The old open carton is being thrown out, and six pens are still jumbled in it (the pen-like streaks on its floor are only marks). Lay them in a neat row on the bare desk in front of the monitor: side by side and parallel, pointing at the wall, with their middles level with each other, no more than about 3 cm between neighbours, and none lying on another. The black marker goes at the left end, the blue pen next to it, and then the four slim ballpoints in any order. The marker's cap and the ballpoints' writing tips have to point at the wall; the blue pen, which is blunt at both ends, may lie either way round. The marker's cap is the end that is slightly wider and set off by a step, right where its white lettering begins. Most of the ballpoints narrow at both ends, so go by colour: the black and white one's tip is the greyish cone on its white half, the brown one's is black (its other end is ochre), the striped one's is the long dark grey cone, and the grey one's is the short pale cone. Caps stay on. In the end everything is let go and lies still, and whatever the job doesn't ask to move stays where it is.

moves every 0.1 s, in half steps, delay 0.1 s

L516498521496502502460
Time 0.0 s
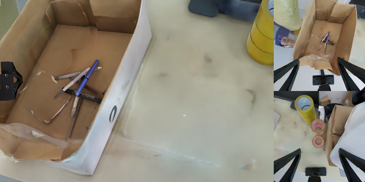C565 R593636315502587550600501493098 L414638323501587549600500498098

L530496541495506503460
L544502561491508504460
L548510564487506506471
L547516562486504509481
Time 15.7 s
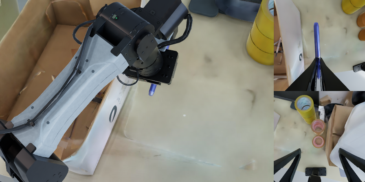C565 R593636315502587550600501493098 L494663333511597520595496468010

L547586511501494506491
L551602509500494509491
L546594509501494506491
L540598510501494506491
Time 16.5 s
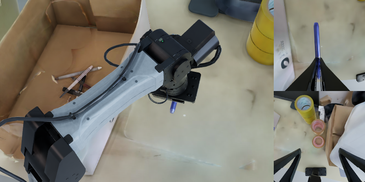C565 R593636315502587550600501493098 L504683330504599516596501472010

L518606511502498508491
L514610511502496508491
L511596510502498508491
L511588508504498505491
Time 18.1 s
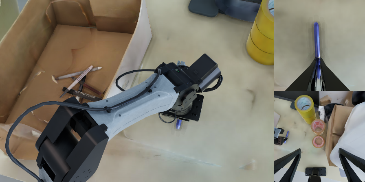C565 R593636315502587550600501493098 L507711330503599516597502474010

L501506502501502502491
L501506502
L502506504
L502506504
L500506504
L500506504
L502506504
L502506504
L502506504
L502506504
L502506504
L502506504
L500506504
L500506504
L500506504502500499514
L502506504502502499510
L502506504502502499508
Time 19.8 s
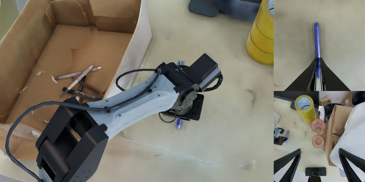C565 R593636315502587550600501493098 L507711330503599516597501474016

L502506504
L502506504
L502506504
L501506502
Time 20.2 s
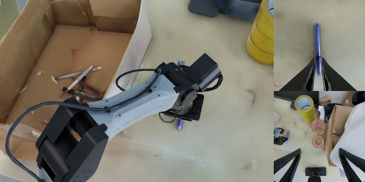C565 R593636315502587550600501493098 L507711330503599516597501474020

L500506500
L501478502504500498500
L501450502505500496500
L499410503505488491500
L498372505507476486500
L492346506507462481500
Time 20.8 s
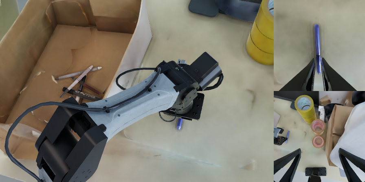C565 R593636315502587550600501493098 L507707331504599517597501475020

L480342505503452479500
L464360504498446481500
L452378505494442483500
L443392505491442485500
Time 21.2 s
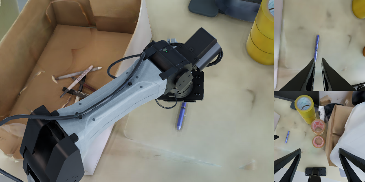C565 R593636315502587550600501493098 L507686334510597523599491494020

L440396504490442483500
L435398504492442482500
L432400505493442481500
L427408505492444479500
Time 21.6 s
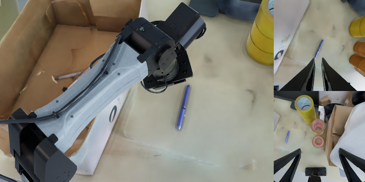C565 R593636315502587550600501493098 L500673338510597524596484522020

L426414508492444479500
L421424510492444479500
L421430510495444480500
L419440511495444480500
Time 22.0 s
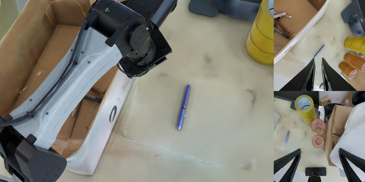C565 R593636315502587550600501493098 L489663343511596526585478547020

L417444512497446479500
L417452517497446479500
L415458518496446482500
L418470518494446483500
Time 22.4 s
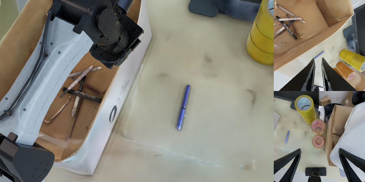C565 R593636315502587550600501493098 L475658348510596527567473569020

L418476518494446483500
L421490519494446483500
L422498521494446483500
L450498510496462486500
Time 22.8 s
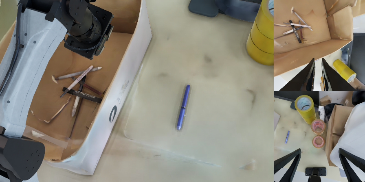C565 R593636315502587550600501493098 L462657354508596527545472585020

L456518510490464489500
L459538511487464491500
L463546511485466492500
L454560524482460491500
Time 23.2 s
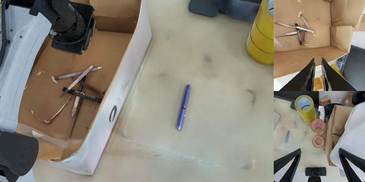C565 R593636315502587550600501493098 L453658356506596526527473592020

L454570535480458490500
L470562530482466491500
L475562516481468493500
L480554500480470496500
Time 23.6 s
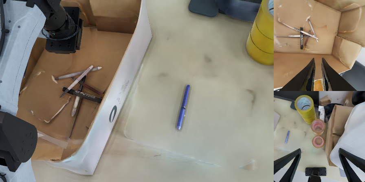C565 R593636315502587550600501493098 L445667360503598518509482598020

L478562499479466497500
L470582501475462498500
L468596506474458501500
L471598505475458503500
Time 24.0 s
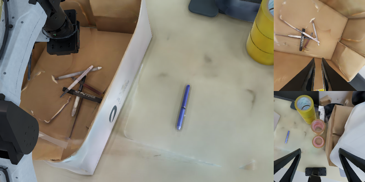C565 R593636315502587550600501493098 L442674361502599512495488599020

L480576505481468502500
L483568497480470505500
L481562491481472507500
L480560490479472508500
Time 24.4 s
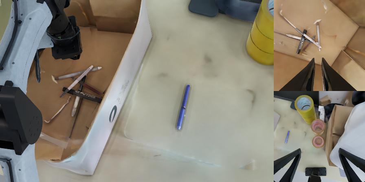C565 R593636315502587550600501493098 L440683362500600504481496598020

L479548488481478507500
L487542491486486504500
L494532492492492502500
L498530492494494501500
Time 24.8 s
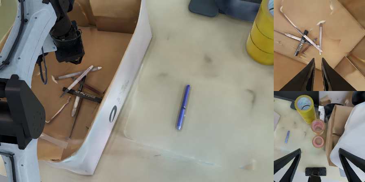C565 R593636315502587550600501493098 L439689362499600499474501597020

L503534492496496500500
L503530492496496500500
L501514488496496500500
L500498487494496501500
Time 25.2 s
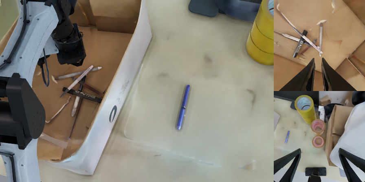C565 R593636315502587550600501493098 L439692363499600499473501596020

L501498484494496501500
L501498484494496501500
L499498485494496501500
L499498483494496501500
L499498483494496501500
L499498485494496501500
L499498485494496501500
L499498485494496501500
L499498483494496501500
L499498483494496501500
L499498485494496501500
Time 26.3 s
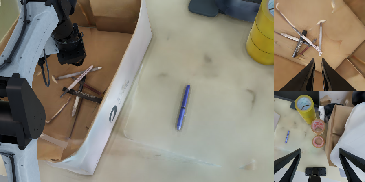C565 R593636315502587550600501493098 L439692363499600499473501596020

L497498484494496501500
L498498486494498501500
L494506472488500508525
L488516461484504514525
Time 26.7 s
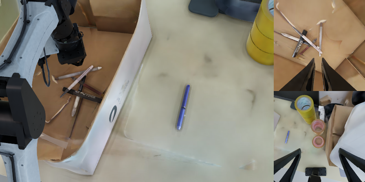C565 R593636315502587550600501493098 L439692363499600499472501596025

L482524451480506523514
L479532441475508527500
L475538452480510533500
L470542463487510537500
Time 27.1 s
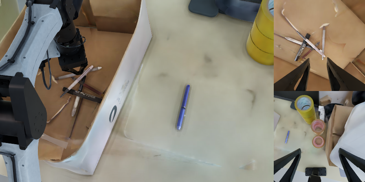C565 R593636315502587550600501493098 L438695359492600494474504597045

L473546475492508530500
L480544490497506521500
L486538498501502513500
L490534498502500508500
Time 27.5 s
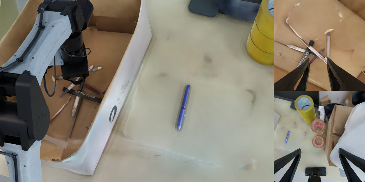C565 R593636315502587550600501493098 L436701356481598490477505597045

L492532493
L491528491497500504500
L493522490
L494510496499500503500
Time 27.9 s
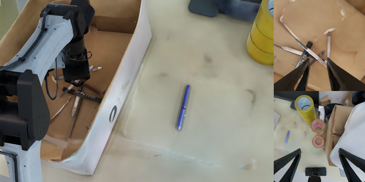C565 R593636315502587550600501493098 L435704356480598491477504597045

L496502500
L495500498
L496500497
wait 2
L496500497
L496500497
L496502497
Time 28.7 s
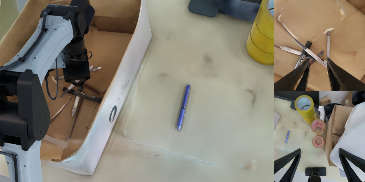C565 R593636315502587550600501493098 L435704356480598492477503597045

L496502495
L495504494
L495504494
L494504492
L494504492
L494504492
L496502495497500504460
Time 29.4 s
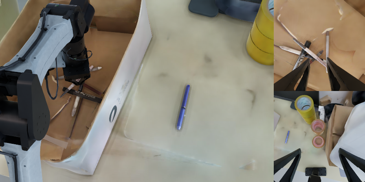C565 R593636315502587550600501493098 L435704357481598493477503597045

L499500498497500504460
L500500500496500502477
hold
L497508493495500503500
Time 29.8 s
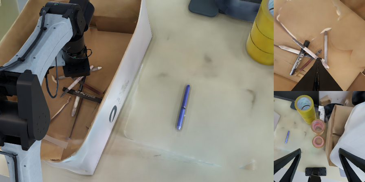C565 R593636315502587550600501493098 L436703358481598494477501597000

L497510488493500503500
L498490490493500503500
L498470492493500503500
L493438490497498504500
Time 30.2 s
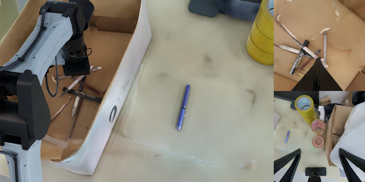C565 R593636315502587550600501493098 L436702359481598494477501597000

L490418483499498507500
L491412476501498506500
L493404477505500506500
L499424483509500500500
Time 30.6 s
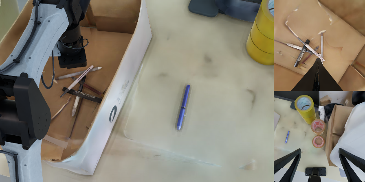C565 R593636315502587550600501493098 L435692360479598496477500597000

L502440490514500496500
L505460496511500495500
L504476500507500497500
L504486500505500497500
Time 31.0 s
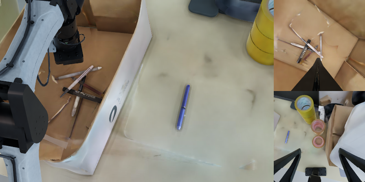C565 R593636315502587550600501493098 L435686359479598499477496597000

L504486500
L504486500
L504486500
L504486500
L504486500
L504486500
L504486500
L504486500
L504486500
L504486500
L504488500
L504490500
L504492500
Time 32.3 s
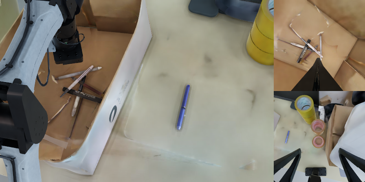C565 R593636315502587550600501493098 L435685359479598500477495597000

L504492500
L504492500
L504492500
L504496500
L504502500
L503506501
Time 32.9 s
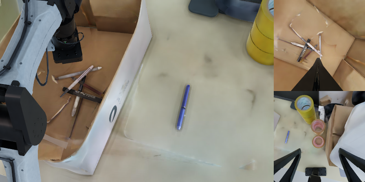C565 R593636315502587550600501493098 L435684359480598502477494597000

L503506501
L503506501
L503506501
L502506499
L502506499
L502506499
L502504499
L502504499
L506534499493500494540
L511564499488502488540
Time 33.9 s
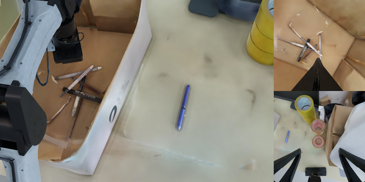C565 R593636315502587550600501493098 L435684360480598502477493597007

L513590500482504484528
L517602503481504483500
L517606508482506484500
L513608505481504487500
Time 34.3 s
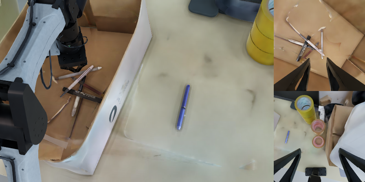C565 R593636315502587550600501493098 L438691359486599499478498598043

L506598504484504490500
L499586503488502493500
L496576500489502496500
L494570501490502498500
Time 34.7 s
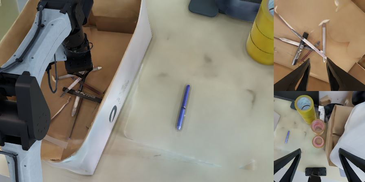C565 R593636315502587550600501493098 L440700360490599496479502598043

L494566496491502500500
L495564494492502502500
L494558492492502502500
L496540502496502500500
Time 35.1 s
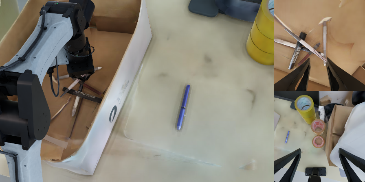C565 R593636315502587550600501493098 L440704360490599496479502598043

L498524510498500501500
L497522508
L497522504
L495522504
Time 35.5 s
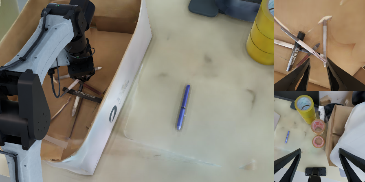C565 R593636315502587550600501493098 L440705360490599497479501598043

L495522504
L495522504
L495522504
L495522504
L495522504
L495522504
L495520504
L497518504
L496510502
L497504504
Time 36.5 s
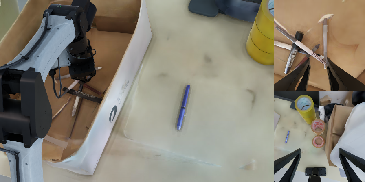C565 R593636315502587550600501493098 L440707360490599495479503598043

L499504503
L499504503
L499504503
L497504504
L499504503
L498504501
L498504501
L498504501
L497504499
L499502498497502499460
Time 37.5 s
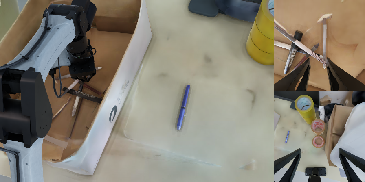C565 R593636315502587550600501493098 L440707361490599496479502598043

L499500498497502499460
L499500498497502499480
L499502498497502499495
L498502496497502499494
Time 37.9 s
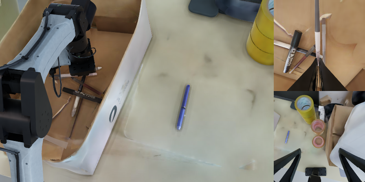C565 R593636315502587550600501493098 L440707361490599496479502598007

L498504496497502499494
L499484498
L500464500
L498444492492502502494
L495436476481504502494
